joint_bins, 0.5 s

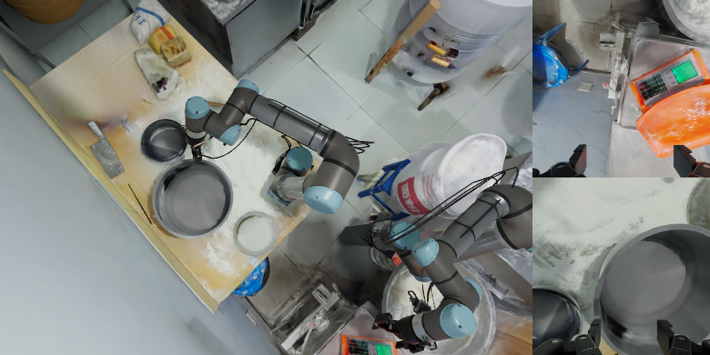R joints 8 -109 110 -96 -71 -42, 269 -613 316, 33 -3 -94, 60 78 19, 61. L joints 71 -127 111 -103 -83 -15, 374 322 431, 50 -3 -87, 3 100 -2, 88. Camera 358 -181 1541, -15 -11 -98, -61 79 0

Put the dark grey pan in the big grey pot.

112 190 90 117 117 169 138 128 128 128 128 128 128 255
